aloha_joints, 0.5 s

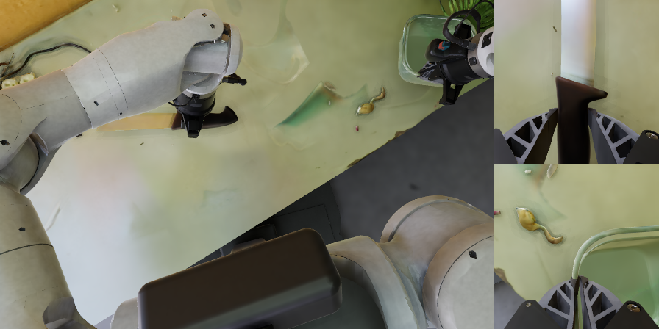R joints -157 -24 144 -108 9 22 62, 269 -460 78, 23 16 -96, 85 -52 12, 2. L joints 8 -78 15 -85 -175 -57 88, 344 20 52, -7 26 -96, 94 -30 -15, 29. Camera 105 -20 812, 15 -5 -99, -33 -95 0
[0.135, -1.364, 0.269, -1.485, -3.049, -0.991, 1.541, 0.35, -2.735, -0.416, 2.508, -1.881, 0.151, 0.382, 1.080, 0.03]

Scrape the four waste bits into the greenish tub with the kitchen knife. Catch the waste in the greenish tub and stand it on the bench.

[0.124, -1.368, 0.267, -1.718, -2.898, -0.884, 1.503, 0.00, -2.736, -0.416, 2.508, -1.882, 0.151, 0.383, 1.079, 0.00]
